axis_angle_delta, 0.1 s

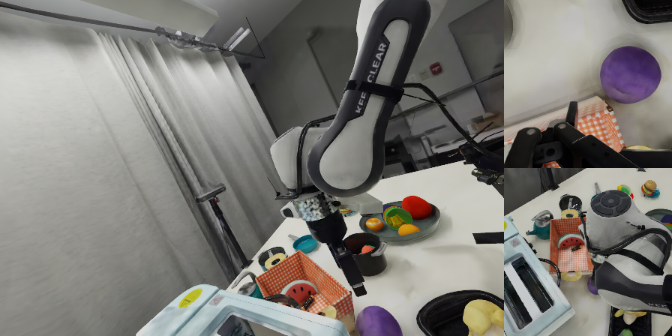R 549 77 133, 0 -2 -100, -54 84 -1, 88. Camera 343 449 469, 66 -75 -6, -69 -58 -44

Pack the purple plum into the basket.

position: -1.2 1.1 -0.7; rotation: 0.21 -0.40 -0.89 4.0; gripper: 8.8
